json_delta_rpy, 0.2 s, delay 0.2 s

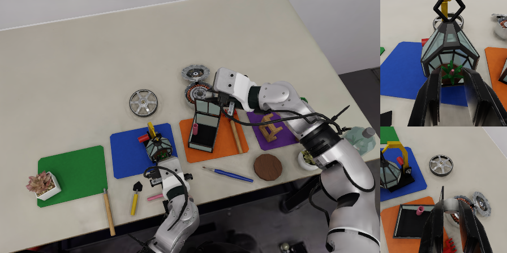R 428 -64 181, 53 71 -46, 85 -41 34, 17. L 345 72 56, 95 15 -28, 16 -99 -1, 22. Camera 68 60 712, 47 -10 -88, -20 -98 0

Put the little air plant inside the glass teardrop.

{"right": {"grip": 0.18}, "left": {"grip": 0.26}}
